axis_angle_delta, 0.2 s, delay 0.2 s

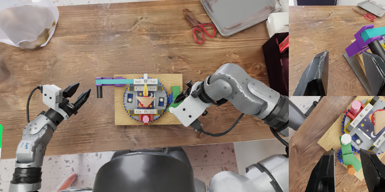R 208 -97 188, -10 39 -92, 76 63 19, 31. L 290 192 136, 77 -57 -30, -51 -82 25, 43. Camera 106 9 737, 24 -1 -97, -5 -100 0

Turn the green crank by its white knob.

right position: -0.6 -2.1 0.6; rotation: 0.31 0.30 -0.90 19.0; gripper: 3.2
left position: 0.0 0.0 0.0; rotation: -0.77 0.08 -0.63 0.1; gripper: 4.4
